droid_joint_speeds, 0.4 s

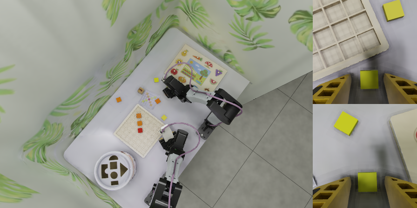R joints 0 88 32 -6 6 11, 310 -249 14, 47 -10 -88, -22 -98 0, 47. L joints -72 89 34 -16 -21 -46, 145 -15 15, 44 -18 -88, -37 -93 0, 48. Camera 155 66 1352, 11 -14 -98, -78 -62 0

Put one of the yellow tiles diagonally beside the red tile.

[0.00, 0.01, 0.00, 0.00, 0.00, 0.00, 0.50, -0.01, 0.00, 0.00, -0.02, -0.02, -0.01, 0.78]
